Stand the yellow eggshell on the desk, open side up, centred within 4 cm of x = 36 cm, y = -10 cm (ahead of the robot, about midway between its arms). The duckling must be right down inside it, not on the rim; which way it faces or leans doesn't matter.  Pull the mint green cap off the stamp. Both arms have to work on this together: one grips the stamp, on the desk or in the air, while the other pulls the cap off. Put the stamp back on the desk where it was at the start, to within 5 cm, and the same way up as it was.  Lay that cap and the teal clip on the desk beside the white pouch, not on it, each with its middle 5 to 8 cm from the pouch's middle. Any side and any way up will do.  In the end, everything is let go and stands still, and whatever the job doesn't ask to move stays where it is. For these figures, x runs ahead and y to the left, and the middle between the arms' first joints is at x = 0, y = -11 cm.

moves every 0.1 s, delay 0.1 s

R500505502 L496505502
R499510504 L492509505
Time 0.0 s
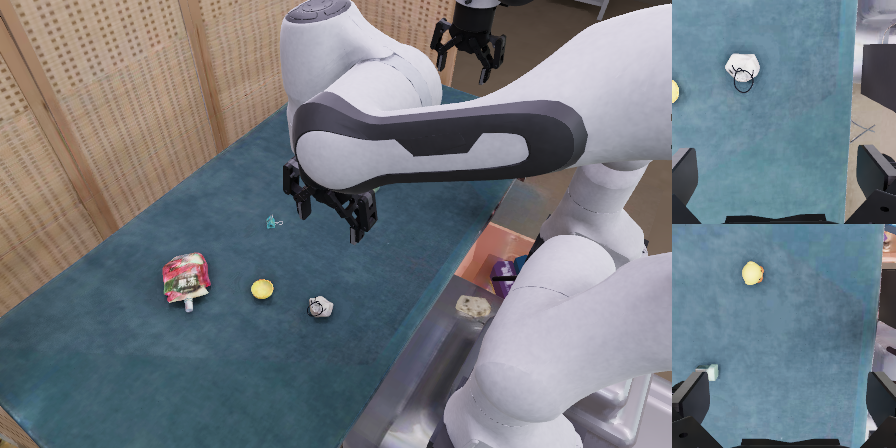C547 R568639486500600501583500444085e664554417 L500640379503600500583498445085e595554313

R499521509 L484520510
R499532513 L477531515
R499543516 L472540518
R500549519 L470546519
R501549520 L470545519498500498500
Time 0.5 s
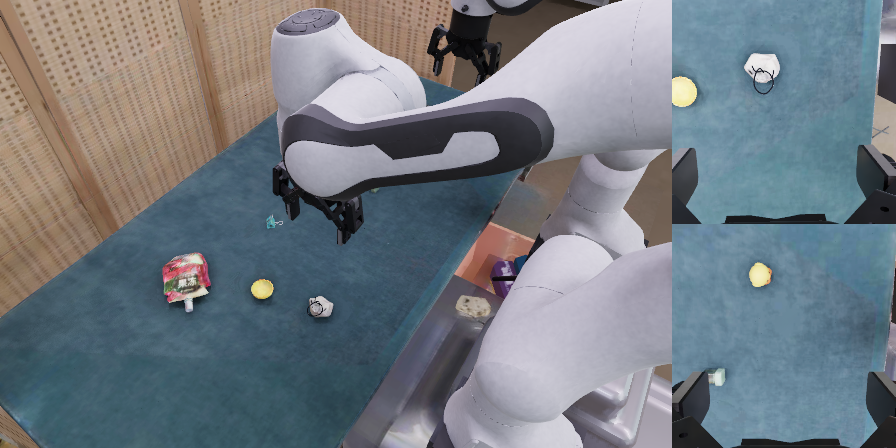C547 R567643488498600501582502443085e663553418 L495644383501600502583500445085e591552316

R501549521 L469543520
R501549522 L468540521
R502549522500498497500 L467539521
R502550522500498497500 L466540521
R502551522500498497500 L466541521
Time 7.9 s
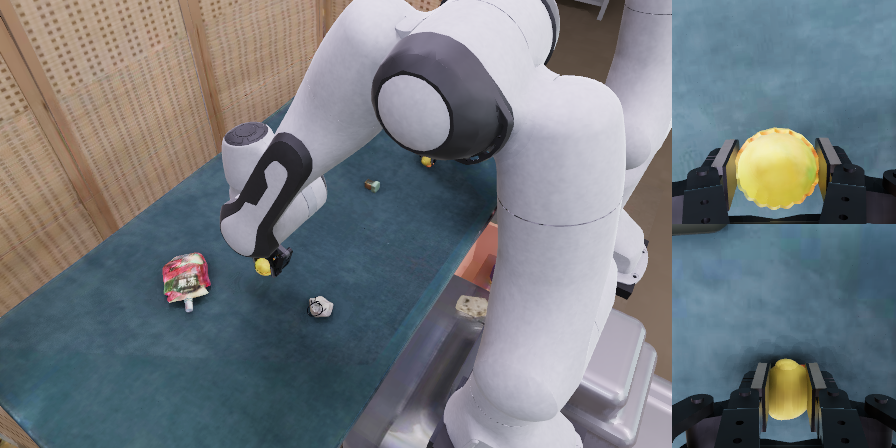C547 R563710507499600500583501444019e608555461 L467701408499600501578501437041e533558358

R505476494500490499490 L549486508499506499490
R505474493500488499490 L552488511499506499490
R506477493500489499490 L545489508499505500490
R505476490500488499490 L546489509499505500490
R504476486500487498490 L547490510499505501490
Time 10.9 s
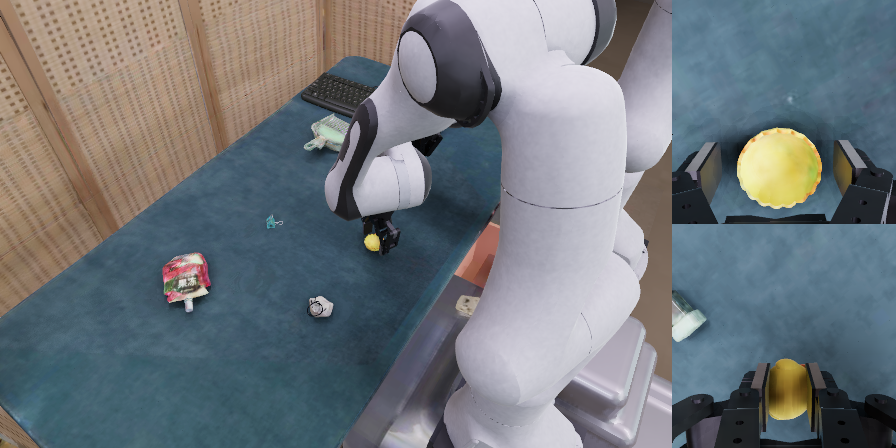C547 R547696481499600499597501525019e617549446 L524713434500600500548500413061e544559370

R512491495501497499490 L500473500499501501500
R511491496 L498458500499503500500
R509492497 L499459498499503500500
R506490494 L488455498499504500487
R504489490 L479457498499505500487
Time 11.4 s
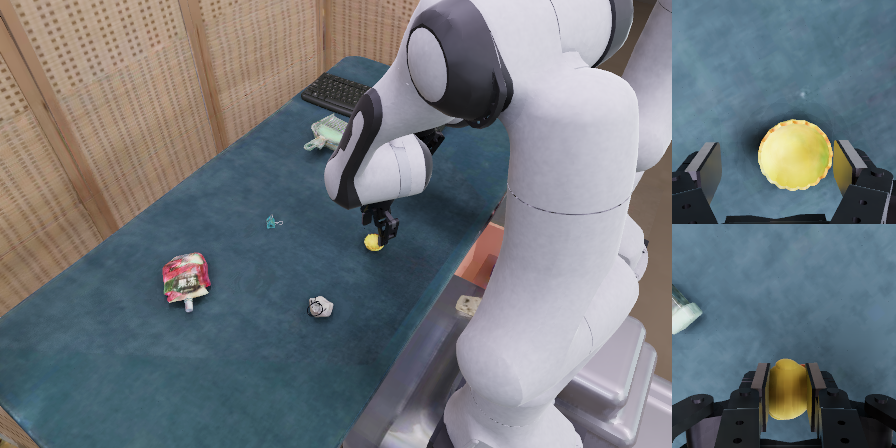C547 R548696480499600499597501526019e618549445 L523706437500600501547501411061e546557367

R502487488 L473459499499506499488
R498484481 L466467503499506499500
R495481476 L462475505499506499500
R492479471 L460482507499505498500
R494482477 L472488505499504498500
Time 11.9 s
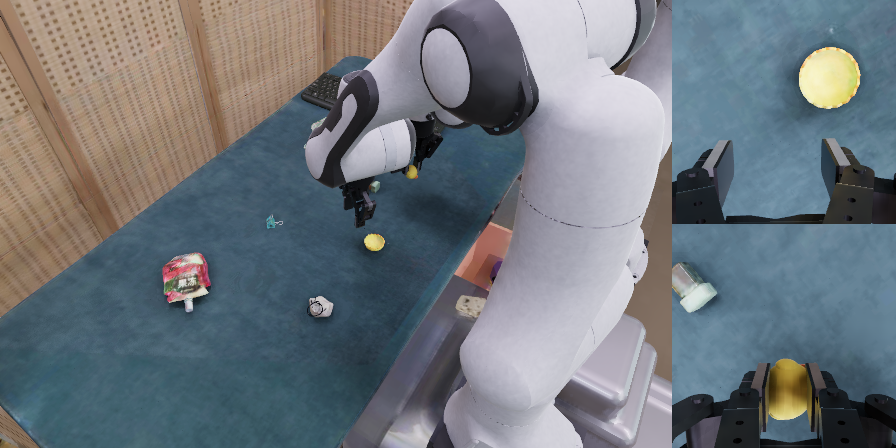C547 R546694476499600499596501528019e620548444 L512696439498600501541502409048e548554361

R491482473 L470494507499504497500
R488483469 L469500509499505497500
R484483463 L463502512498506497500
R486485470 L471503510498504497500
R484486468 L468503511498504497500
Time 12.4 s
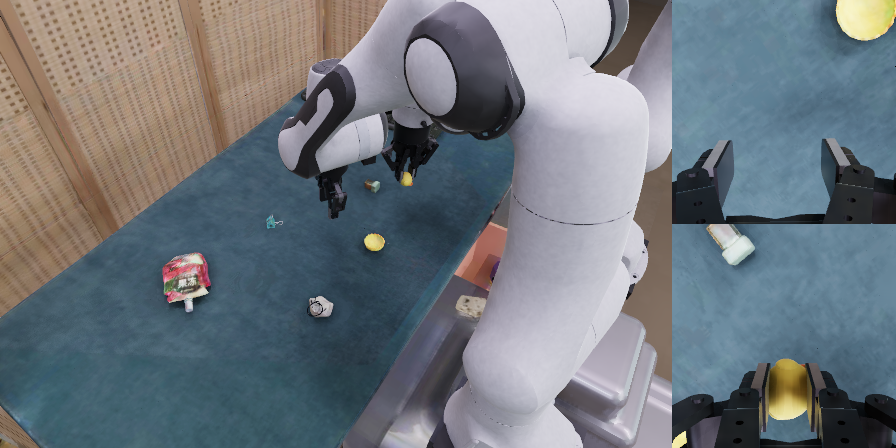C547 R542690466499600500596501529019e622548440 L498692442497600501536502407048e543555362

R483488466 L465503511499505497500
R480489461 L460501512499506498500
R484491468 L468501510499505498500
R482495467 L466502510498505498500
R481499466 L465504511498506498500
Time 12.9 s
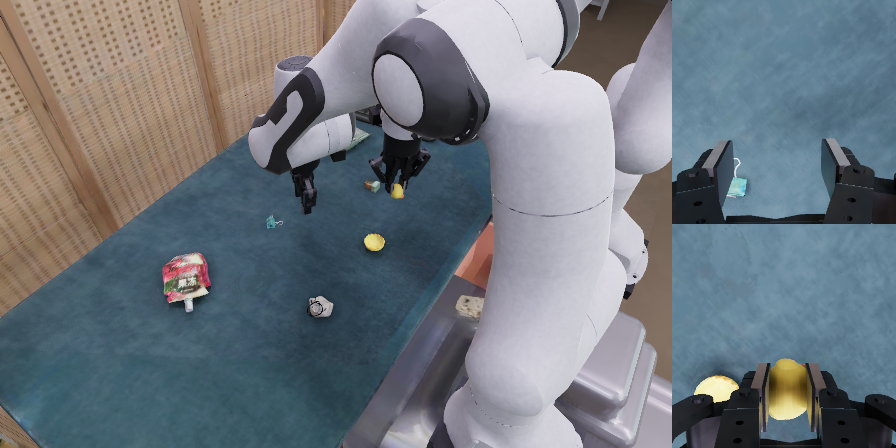C547 R535687451499600501596501529019e622548437 L483693446498600501531502405048e535560367

R478503462 L461505513498507498500
R481505469 L468504511499506498500
R482511472 L470509509498506498500
R484516478 L475513508498506499500
R485518482 L479513507498506499500
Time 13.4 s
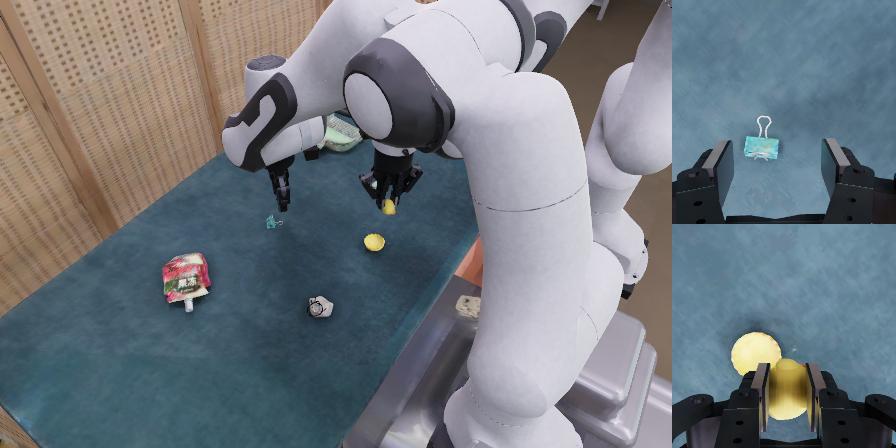C547 R529687439498600500596502529019e618548436 L470695450499600501526501403048e528566370

R485517485 L482512507499505499500
R487514490 L487508505499504499500
R489513494 L491507503499505499500
R491512497 L495506502499505499500
R492512499 L497506501499506499500
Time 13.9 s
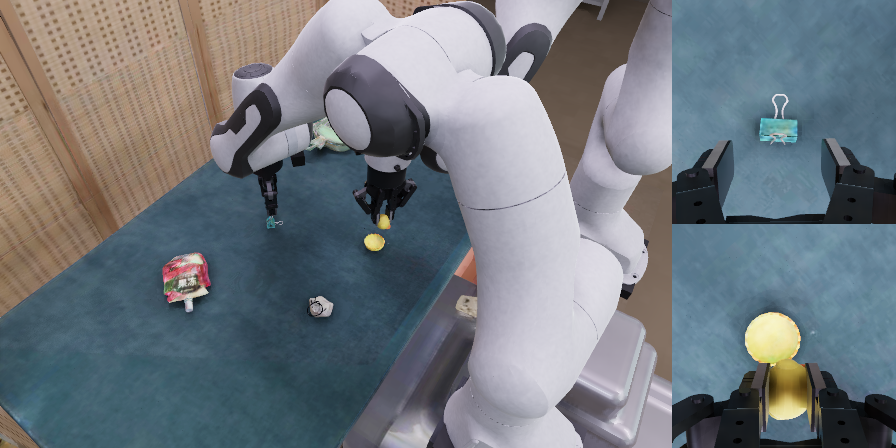C547 R527692434500600498596500528019e612550437 L464700452499600501522501403048e524571373

R493512499 L498506501499506499500
R493511500 L498505501499505499500
R493511500 L499505501499505499500
R493511501 L499506501499506500500
R493509501 L499504501500505500500
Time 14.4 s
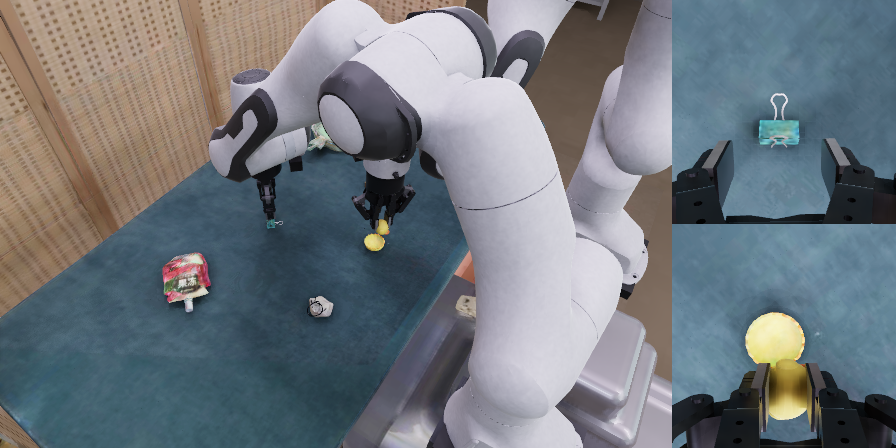C547 R526695433500600498596500528019e608551438 L464703452500600500518500402048e522573374

R494507502 L500501501500504500500
R494504502 L499499502
R494503503 L499497502
R494502503 L499496502
R494502503 L499497502
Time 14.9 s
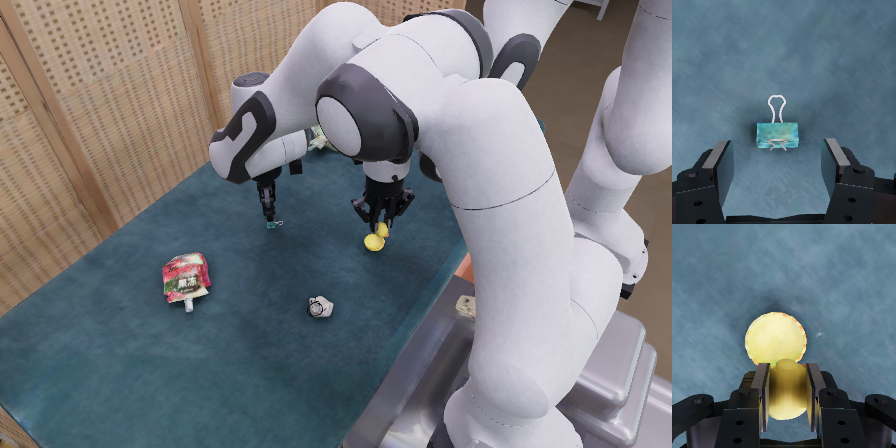C547 R526697433500600498596500528019e607552439 L464705451500600499516500401048e522574375

R494502503 L500497501
R494502503 L500497501
R495502502 L500497501
R496502502 L500497501
R498502501 L500497501
L500497501
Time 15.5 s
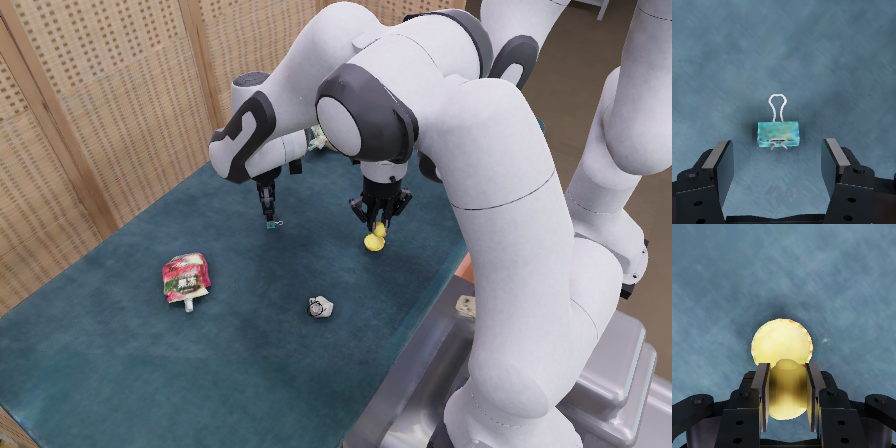C547 R525697433500600500596500527019e606552439 L464705451500600500515500401048e521574375

L500497501
L501498501
L501499500
L502499500
L502499500
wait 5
R499507501 L500507498
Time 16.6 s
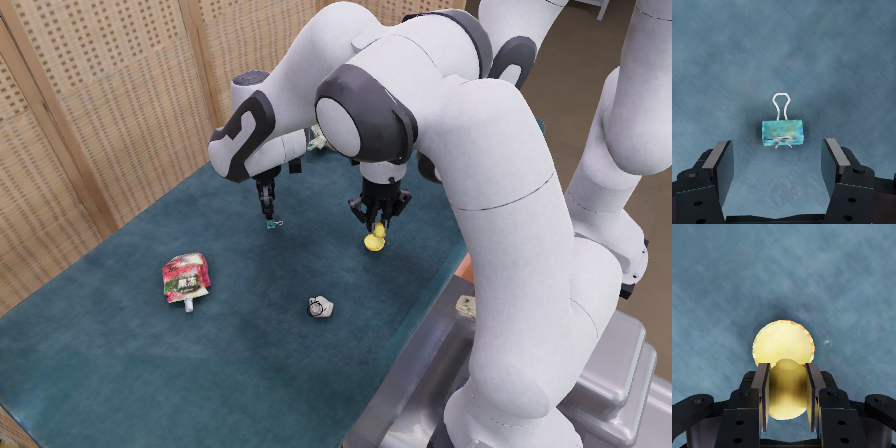C547 R524698433500600500596500527019e605552439 L463704452500600500514500401048e521574375

R497515502 L500515498500498499500
R495522503 L499521499
R494528503 L499526500500497499500
R495527501 L498525502
R495524500 L497522503
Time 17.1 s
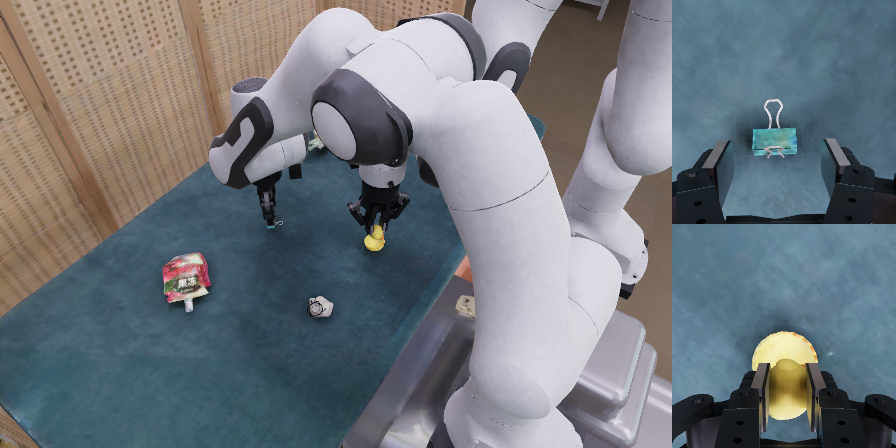C547 R524702435499600501596501528019e602554440 L464709451501600499514499401048e520576375

R496517499 L496516504
R496512498 L495510504
R497507499 L495506503
R497504499 L495504503500498502500
R497502499500500500527 L495503502500498502460
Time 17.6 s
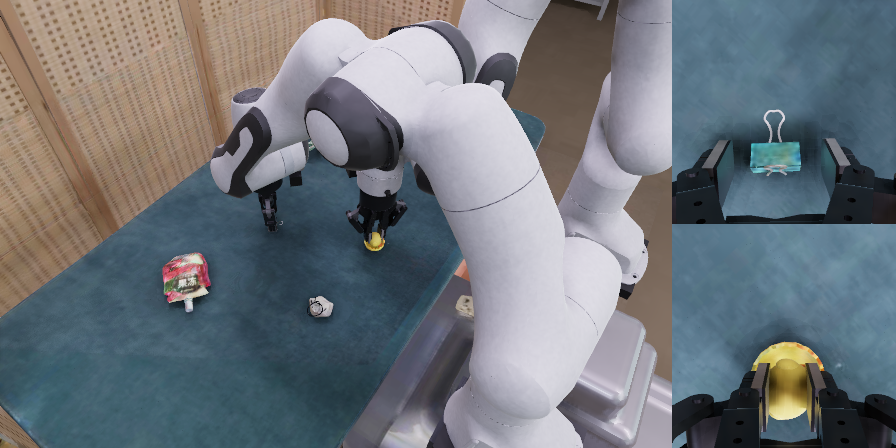C547 R523707435500600500596500528019e596557442 L464713451502600500514499401048e518578377

R497502499500500500527 L496503502500498502460
R498502500500500500527 L496503502500498502460
R498502500500500500518 L496504502500498502467
R499503500499500500507 L497504502500498502475
R499503500 L497504502500497502475
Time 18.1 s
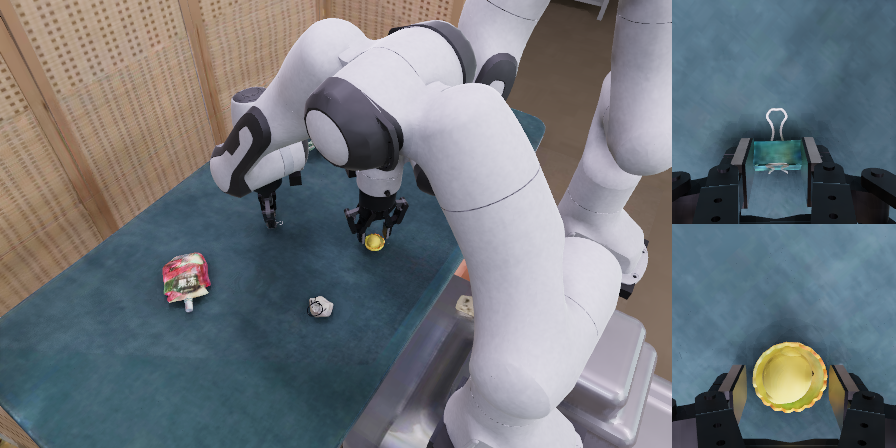C547 R523707435499600500596500528046e596557442 L464713451502600500514499401025e518578377

R499503500 L497504502500497502475
R499503500 L497504502500497502490
R499503500 L497504502500497502490
R499503500 L497504502500497502490
R499502500 L497504502
L499504501
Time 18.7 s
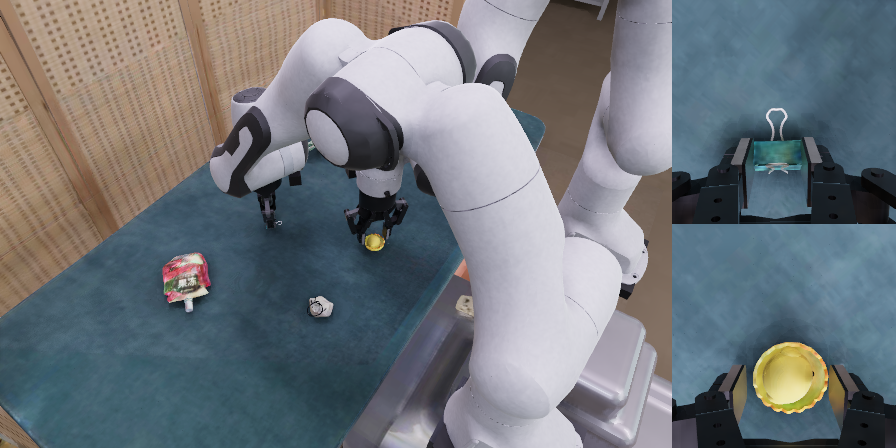C547 R523707435499600500596501528046e596557442 L463713451501600500515500401025e518579377

R499496500 L499497501
R499492500 L500490501
R499483500500498499500 L500475499500497500490
R501475500500496499500 L501460497500494500490
R502469504500493499500 L506450487500493499490
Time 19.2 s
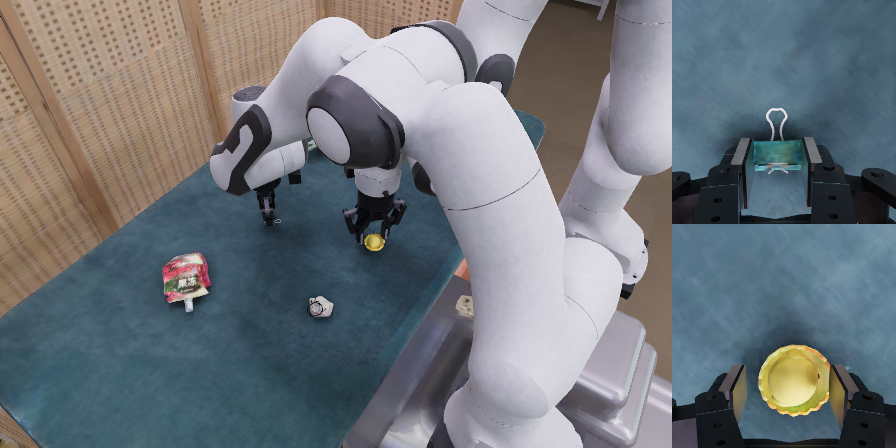C547 R522707435499600500596501528046e596557442 L462712452499600500517500402025e519578377

R504464508500491499500 L512444477499492499490
R506462512500490499500 L517444469499492498490
R508465519500490499500 L524455457500492497490
R509470524500490499500 L529466448500492497490
R510474528499490499500 L532474441500492497490
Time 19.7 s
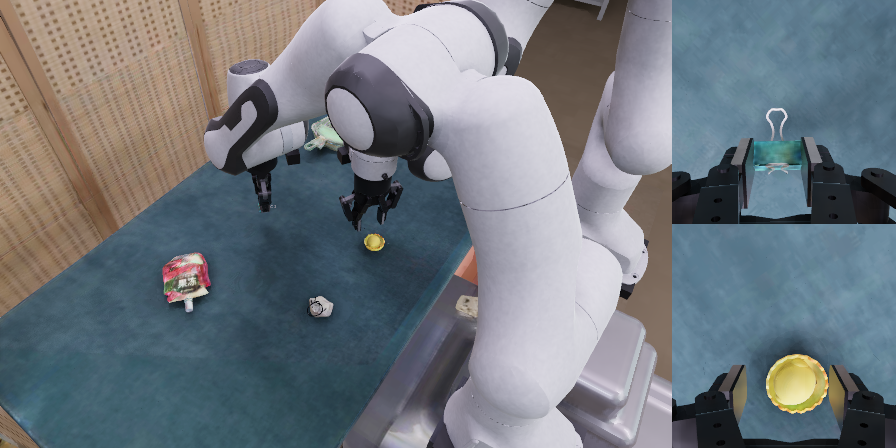C547 R520698439499600501592501539046e602554442 L462696448497600500525501403025e525569371

R511481520499493498500 L528482453500494497490
R511485521499493498500 L527487454501494498490
R510487522499492498500 L527490454502494498490
R509487527499490499500 L529492449502493498490
R508488522499493499500 L525492458502494498490
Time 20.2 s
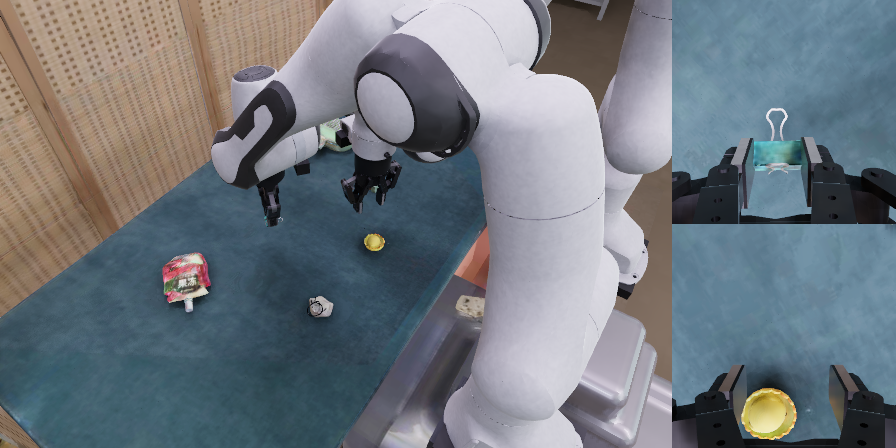C547 R520695448499600501588500547046e605553443 L467693435499600498530499405025e531561364

R507488524499493499500 L525491455502494499490
R507489524499492499500 L526490454502494499490
R507489528499490499500 L528491449502493499490
R506490521499493499500 L525491458501495499490
R506491523499493498500 L525491456502495499490
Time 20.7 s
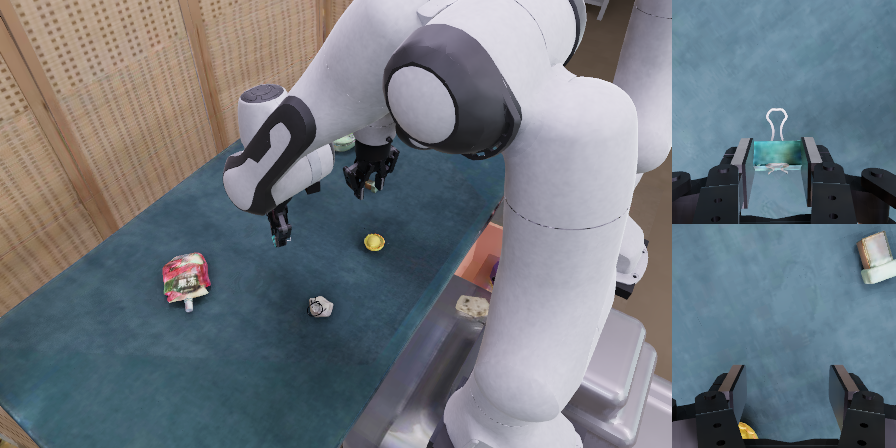C547 R521694460498600501582500558046e606553446 L473693419499600498538499407025e537556357

R505492523498492498500 L526491454502494499490
R505494527498490498500 L527492449502494499490
R504495521498492499500 L523492458502495499490
R503498522498492499500 L524492456502496500490
R503502522498492498500 L525491455502496500490
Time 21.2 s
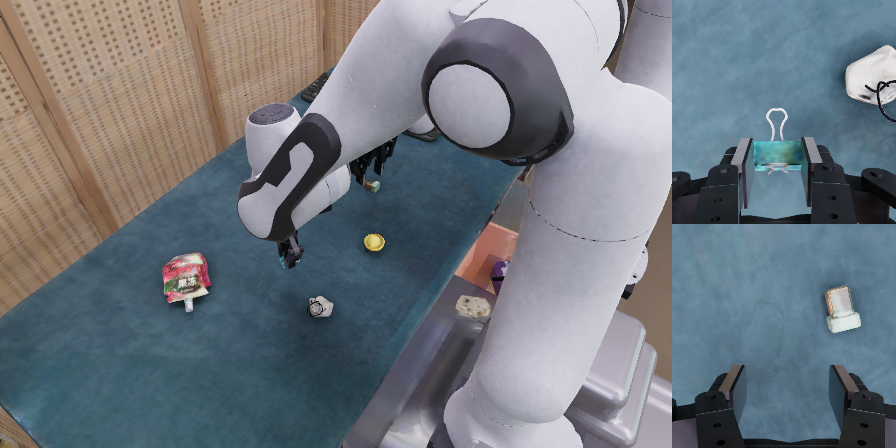C547 R522693470499600502575500566046e606553448 L478693406500600498544498410025e543552350

R501504525498491498500 L527492450502495500490
R501504519498493498500 L523492458502496500490
R501507518498492498500 L524494456502496500490
R500510516498491498500 L524496455503496500490
R500512516498490499500 L526499451503496499490
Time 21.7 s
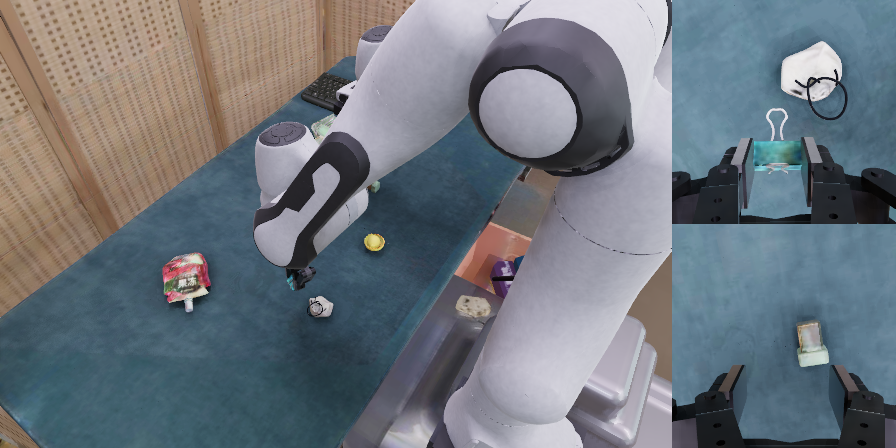C547 R522695479499600502569500572046e605554451 L483692393500600498550498414025e550549345

R500509513498492499500 L523498459503497500490
R499510510499491500500 L521502463502497500490
R499509506499491500500 L519505469502497500490
R498508504500491500500 L518508472502497500490
R499507503500492500500 L516508474502497500490
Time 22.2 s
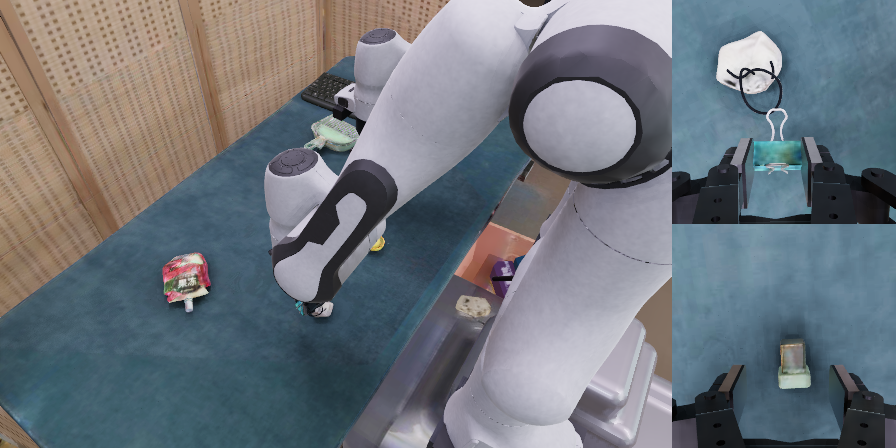C547 R522699483500600500561500579046e602556455 L488695381500600498555498417025e554548341

R499504503500493500500 L514505478
R499504503500492500500 L512506483502498500490
R500503503500492500500 L510506488502497500490
R500503503501491500500 L509507490501497500490
R499503502501491500500 L508509491501496499490
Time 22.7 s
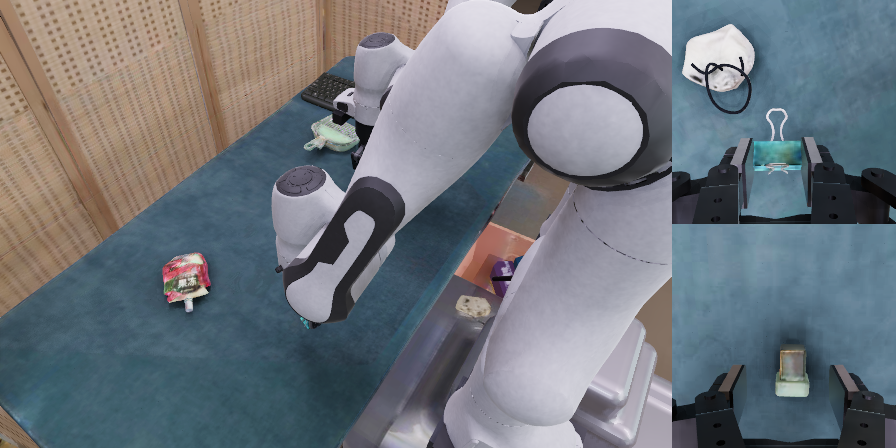C547 R522701483500600499555501583046e600557456 L490698376499600499558499419025e554548340

R499502501501492500500 L507509492501496499490
R499503501500492500500 L507511493501495499490
R499503501500491500500 L507513494501493499490
R499502501500492500500 L507511494501494499490
R499501501500494500500 L507509494501496499490
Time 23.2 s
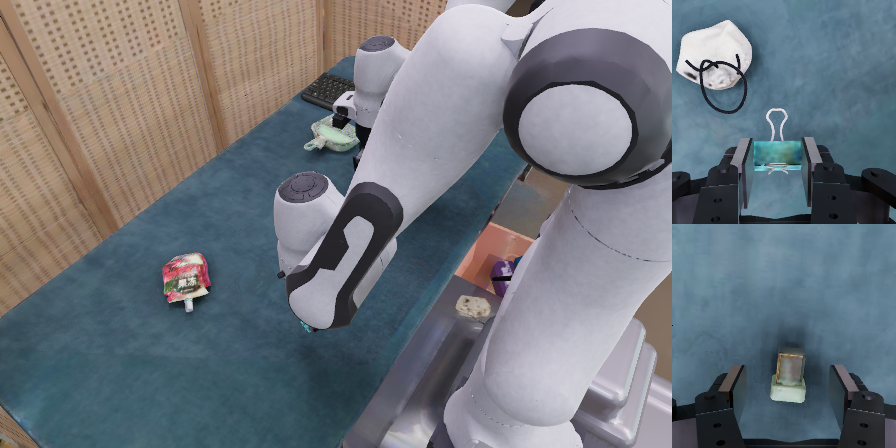C547 R522703483500600500548500588046e599558457 L490700375499600499561500421025e552548341

R499500500500496500500 L507506494500497499490
R498499500 L507504494500497499490
R498498500 L506503494
R498498500 L506503494
R499498500 L506503494
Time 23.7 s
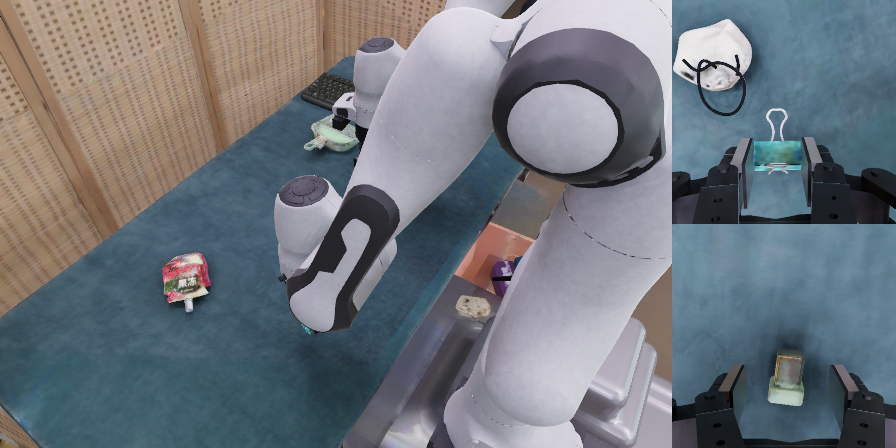C547 R522704484500600500546500589046e598558457 L490701375499600499562500422025e551548341

R499498500 L506503494
L506503494
L506503495
L505502497
L504501500
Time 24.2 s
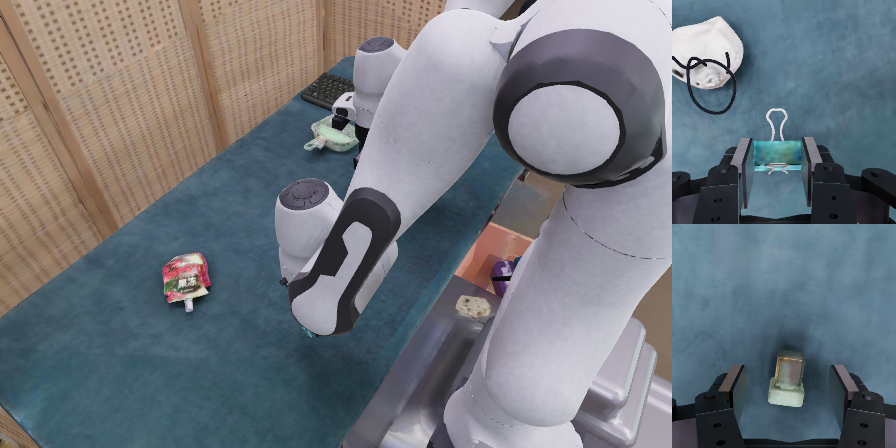C547 R522704484500600500546500589046e599558458 L491701374500600499563499423025e551548341

L502500501
L500499502
L499498501
L499498501
L499498501
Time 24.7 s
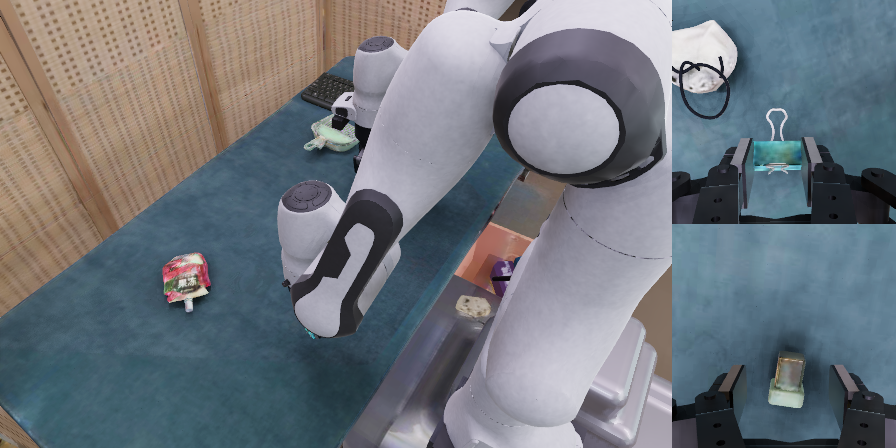C547 R522703484500600500544500590046e599558458 L492702374500600499564499423025e551548341

L499498501
L499498501
L499498501
L499498501
L499498501
R501507500500504500500 L499508502
R501514501500509500500 L499517502
R500520502500513500500 L499525502
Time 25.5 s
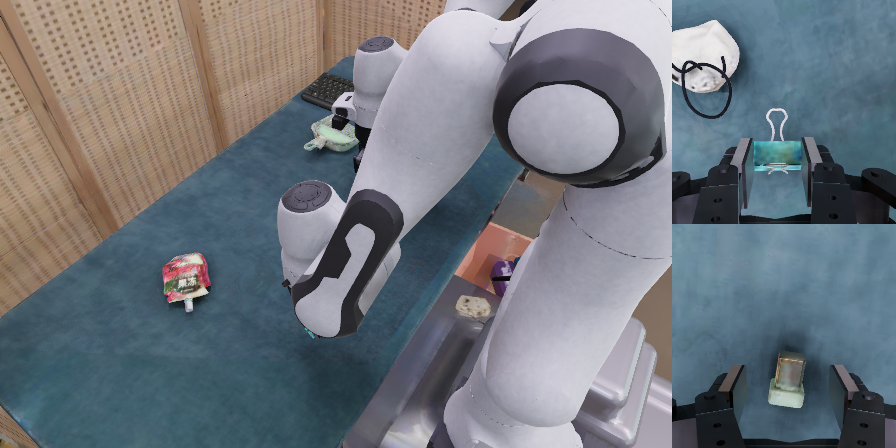C547 R522704484500600500545500589046e598559458 L492702374499600500564500423025e550549342

R499525503501515500500 L500532502
R497524503501512500500 L501532501
R495521502501508501500 L500529501
R494515500501505501500 L498521501
R494510501501503501500 L496515502
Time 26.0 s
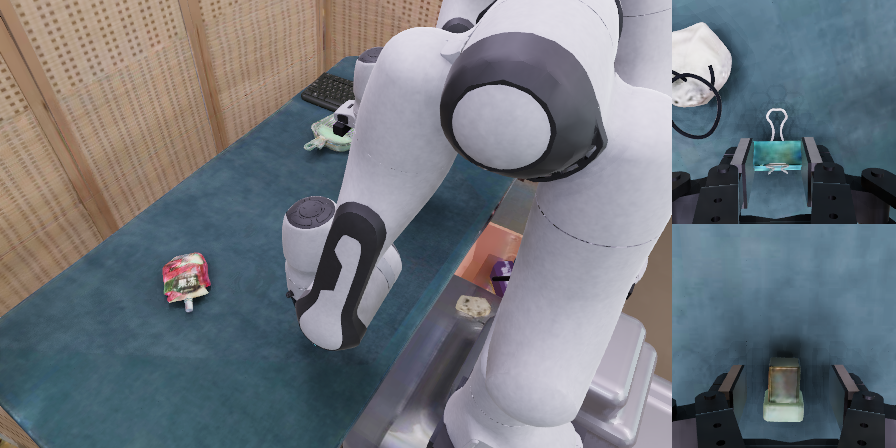C547 R523710484501600499555500583046e595561460 L493710374499600501564501423025e542551346

R495506501502503501500 L495510502
R496504501502502501500 L495507502
R496503501502502502460 L495506501500501500519
R496503501502502502460 L495505501499501500519
R497503501501502502460 L496506501499501500519
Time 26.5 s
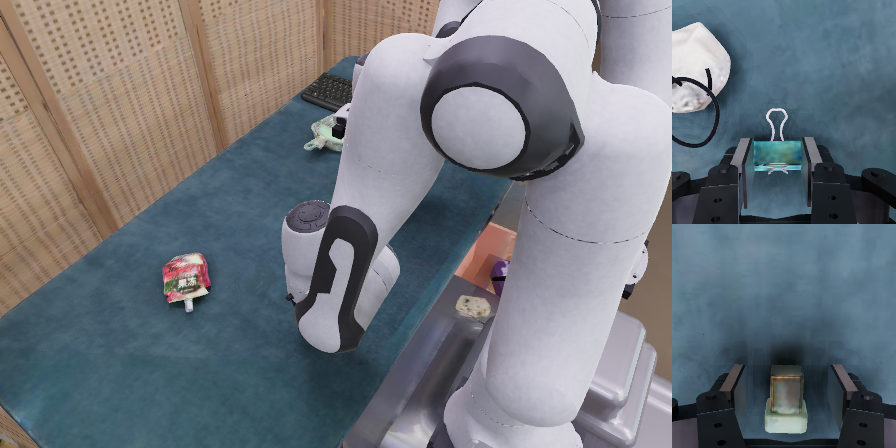C547 R522712484501600499556500583037e593563461 L493712374500600501564501423029e539552347

R498503500501502501470 L497506501499501499512
R498503500501502501483 L497506500
R498503500501502501483 L497506500
R498503500501502501483 L496506500
R498503500 L496506501
R498503500 L497506501
R498503500 L497506501
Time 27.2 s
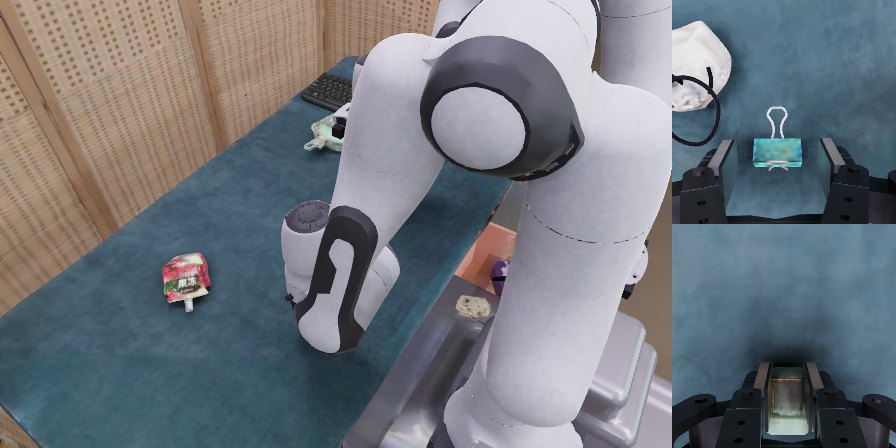C547 R522712484501600499556500583017e593563461 L493712374500600501564501423044e539552347

R498503500 L497506501
R499503499 L497506501
R500501499 L497502501
R500499499 L497498500
R500495499 L498489500500500499500
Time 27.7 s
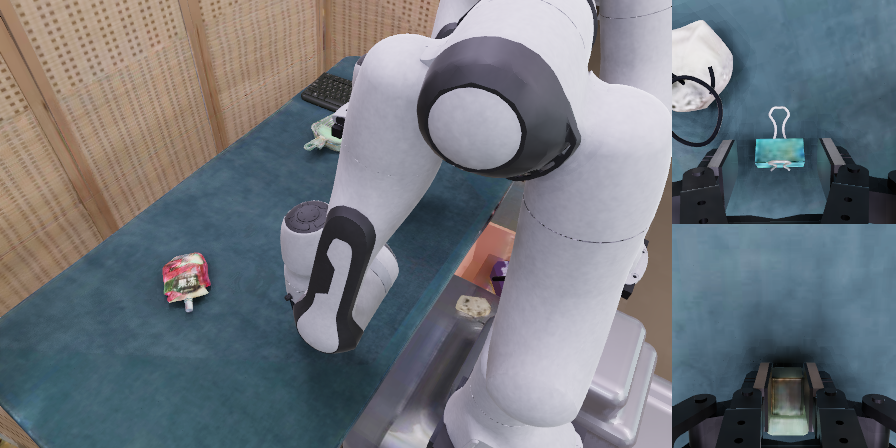C547 R522712484500600500557500582017e593563460 L492712375500600501564501423044e539552347

R500492499 L499481499501499498500
R501486499499502499490 L501469500503496496500
R501481499499503499490 L501457501505494494500
R501474498496509495490 L503447505506493493518
R502468496493515492490 L504440510507492493518
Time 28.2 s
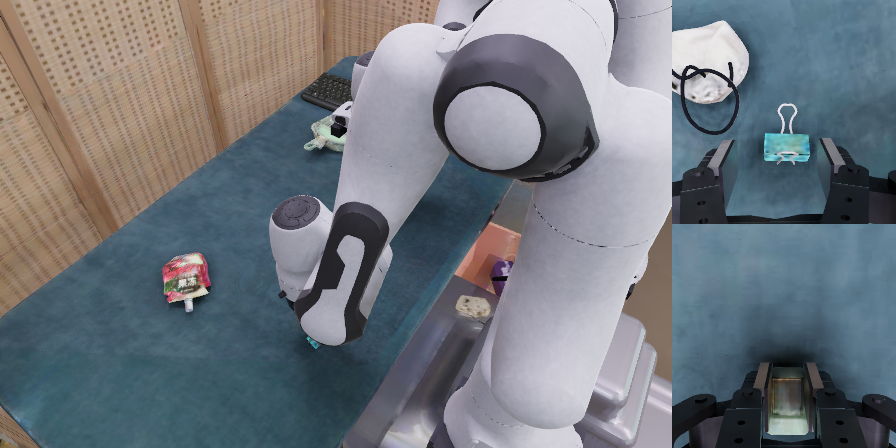C547 R521711485501600500558500581017e593562460 L491707376505600503568499427044e543551345

R502470495493514493490 L505451510506494496517
R499468490491516493490 L508455517507495496506
R498468486490517492490 L512460524508494495500
R500473485490515493490 L513470522507495495500
R496472481489516494490 L513474531507495495500
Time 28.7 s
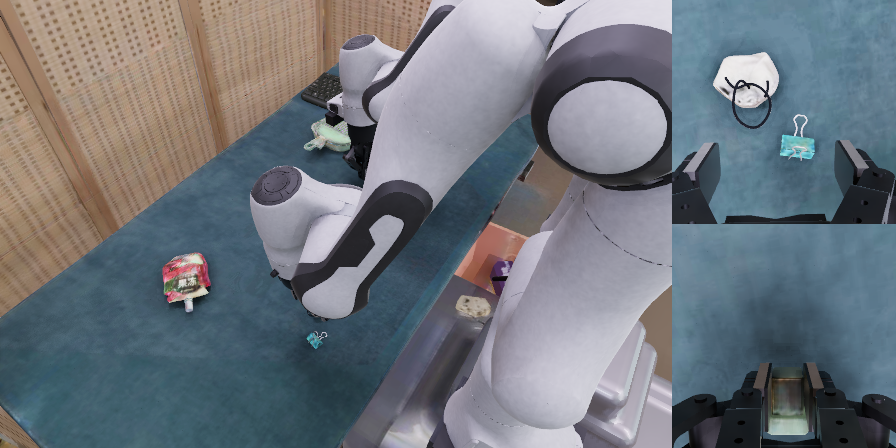C547 R521705484509599494570498571017e595561459 L491693380510599510575499433062e557547340

R494472476488518494490 L514477538508494495500
R495476478489515495490 L514481534506494495500
R492477474488515495490 L515484539507493495500
R490479471486517495490 L515486543507492494500
R492482474487514496490 L513489535507493495500
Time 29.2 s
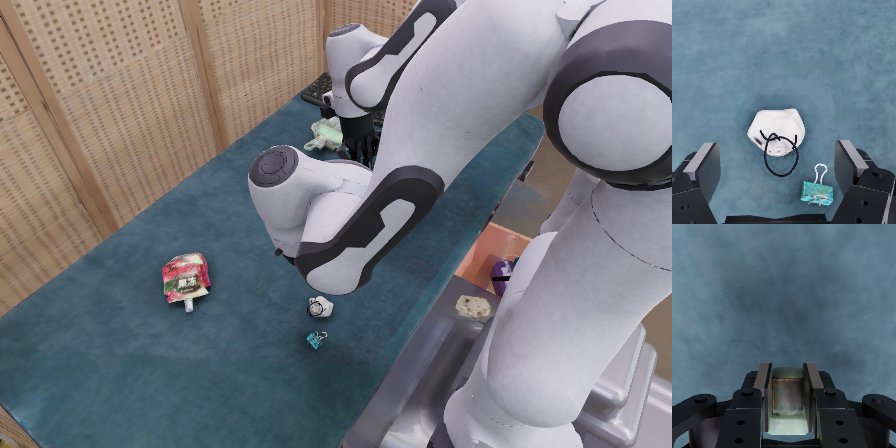C547 R518699479515597482583498555017e595561459 L494687392514597519579500439062e560547339

R489485472486516496490 L514491539507493494500
R487488470485517495490 L514494543508492493500
R488491473486515496490 L512496536506493494500
R486493472485515497490 L512498541506493494500
R484493470484517497490 L512498545507492493500
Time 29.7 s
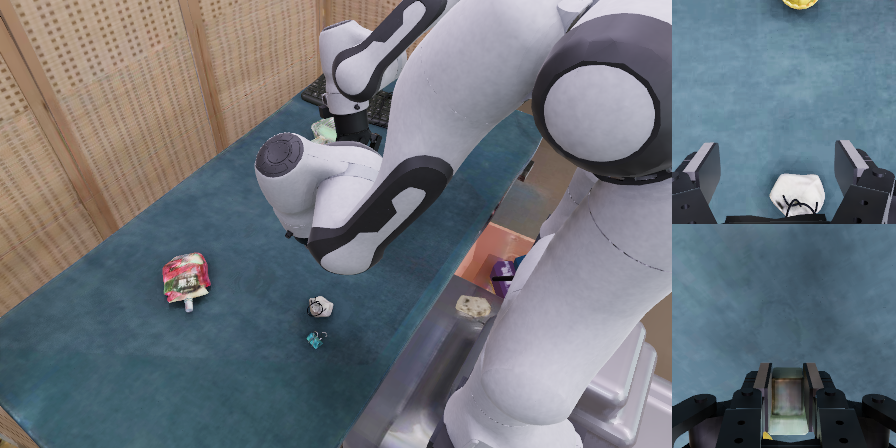C547 R516696471516594468592498539017e594562459 L498684405516594528584502446062e560547341

R487493474485514498490 L510499538506493494500
R487492474484516498490 L510499542507492495500
R486491473483517499490 L509499545508491495500
R488490477485515499490 L507499537506493496500
R488490477485515500490 L508500540507493496500
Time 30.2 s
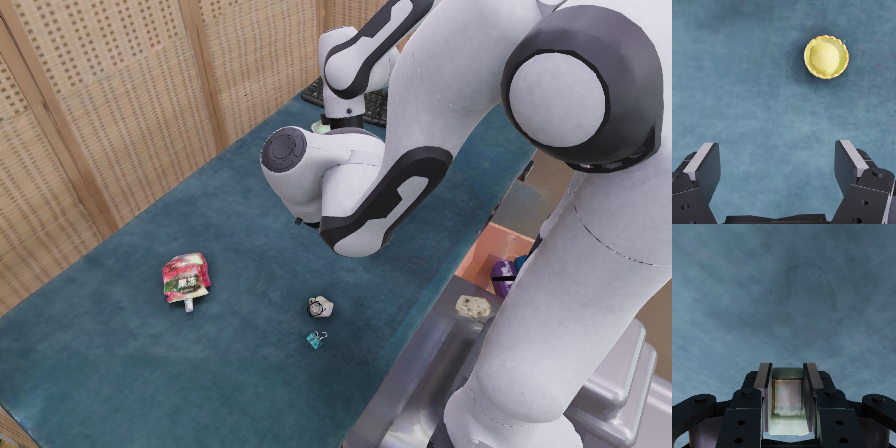C547 R512697464511588454598498520017e591564462 L501684419519591538589500454062e557548344

R487489477483517500490 L508501544508492496500
R488488479485514501490 L506501537507493497500
R490489480484516501490 L508504541507494498500
R490488481484516502490 L507505541508494498500
R492488482485514502490 L506505536507495498500
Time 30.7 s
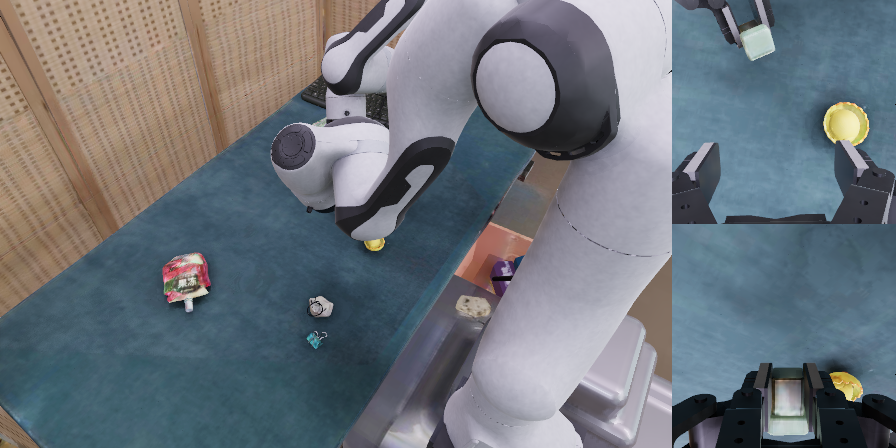C547 R509697459502581442600499502017e591566464 L504684432519586547593499464062e553549349

R495489484486512502490 L505507534507495498500
R496488485488511503490 L504507530507495499500
R497488485489510503490 L503507528507495499500
R498487486491507503490 L502505520506497500500
R498487488493504503490 L501505518506497500500
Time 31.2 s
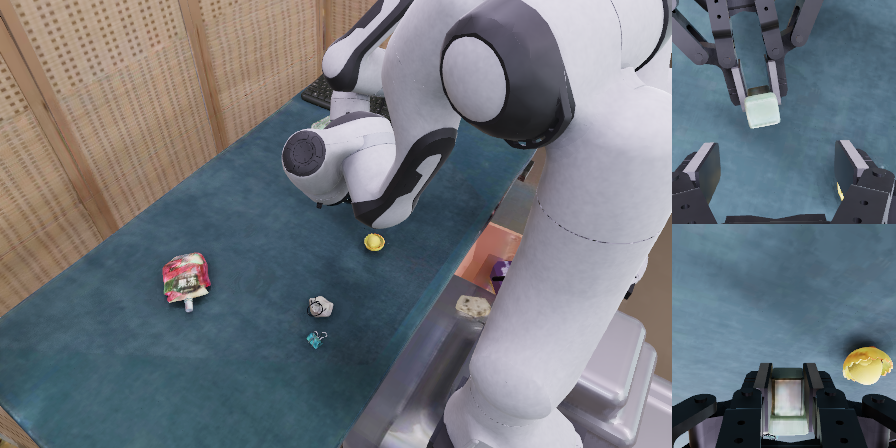C547 R507697457494575434599498488017e591567467 L506686442518582555596498471062e549551354

R498488489494502504490 L500505516507496500500
R498488490495502504490 L501505515507496500500
R498488490495502504490 L501504513505497501500
R498488490495502504490 L501505512506496501500
R499488491495501504490 L501504512508494500500
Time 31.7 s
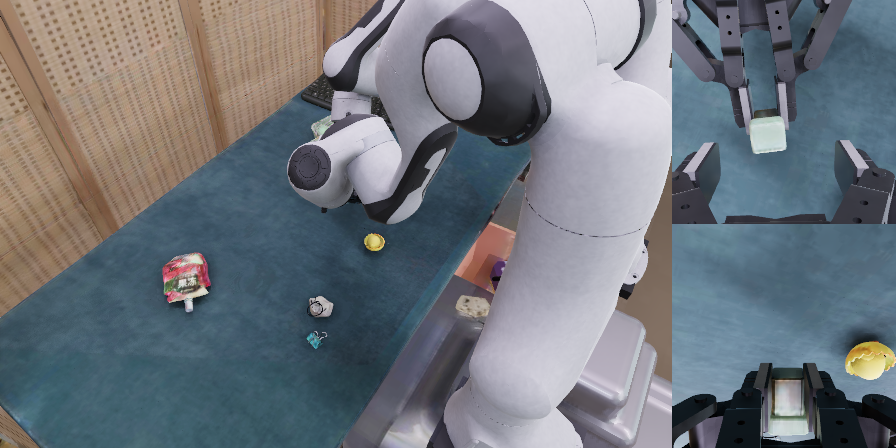C547 R507697457492574433599497486017e591567467 L506688446516577561597498477062e546553357

R499488491495501504490 L501504511507495501500
R499488491496501504490 L501504509507495500500
R499488491496501504490 L501503510507496500500
R499488491496501504490 L501500509506497501500
R499488491496501504490 L501499508504499501500
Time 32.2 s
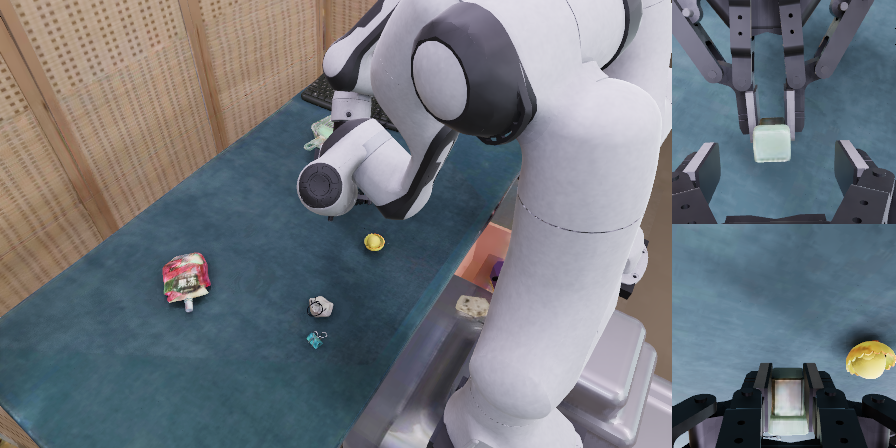C547 R507697457492574433599497486017e591567467 L506690448511573567599499485062e544554359

R499488491496501504490 L501497508503500501500
R500489493496501503490 L501496507503501501500
R502491495497500503490 L501496507503501501500
R503493498 L501497507
R503493498 L501497506
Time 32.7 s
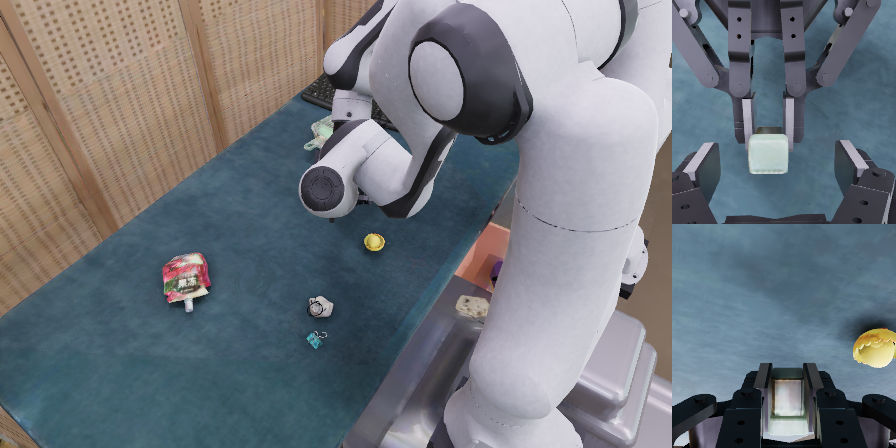C547 R506696455490571430599499484017e591567468 L506690448511572568599499486062e544554359

R503493498 L502497506
R503493498 L502497506
R503493498 L502497506
R503493498 L502497506
R503494499 L502497506
R502495499 L501498505
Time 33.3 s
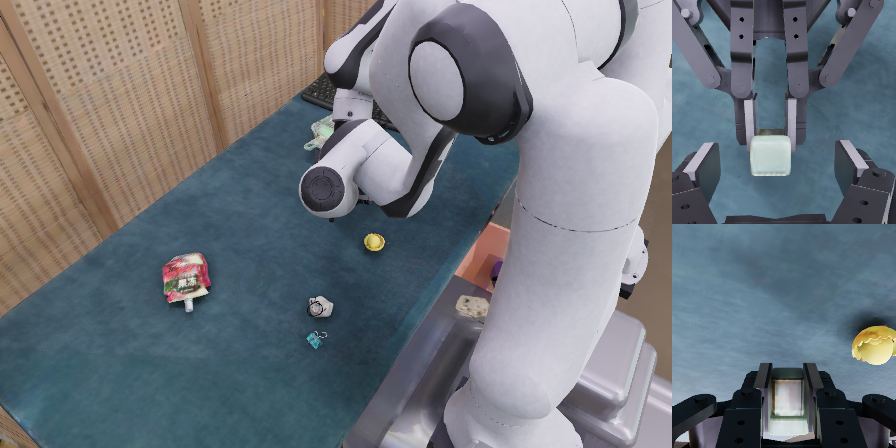C547 R506695454489570430599500485017e592566468 L506690449511572569599499486062e544554359

R501497500 L501498504
L500499502
hold
hold
hold
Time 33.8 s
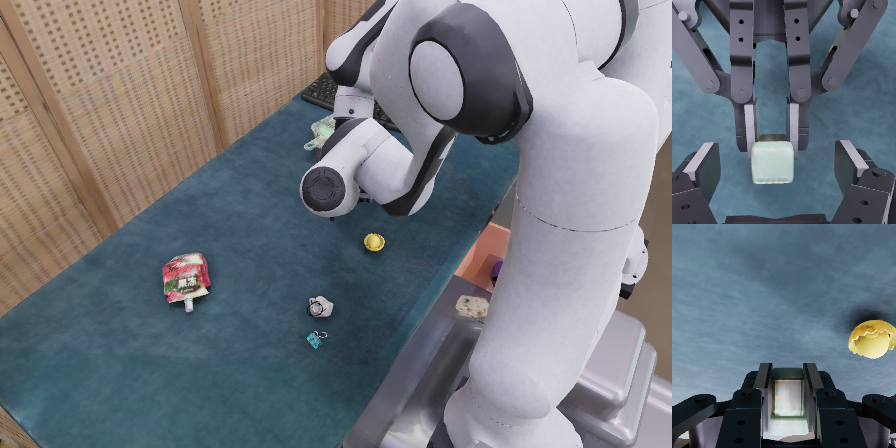C547 R507694454489570430599500485017e593565467 L507689450511571570599500485062e544554359

hold
hold
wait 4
L499502500
L498504500
L498504500500500500460
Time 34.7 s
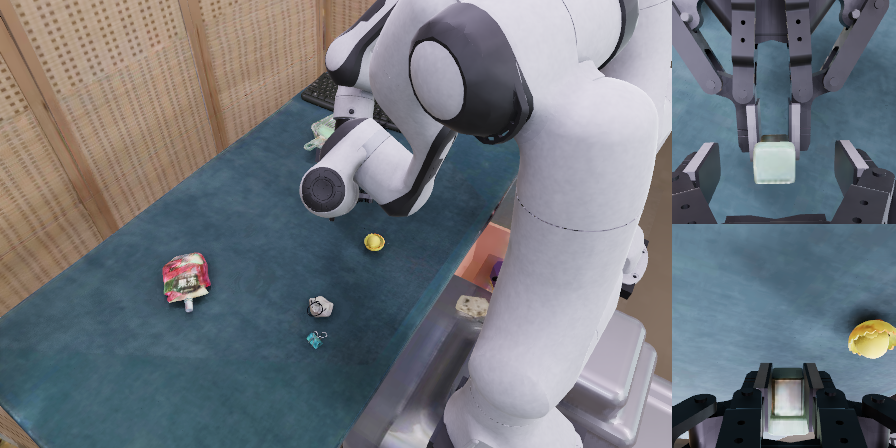C547 R507694454489570430599500485017e593565467 L506690450511571570599500485062e544554359

L499503500500500500460
L499502501500500500460
L500500501500500500460
L500500500500500500467
L500500500500500500478
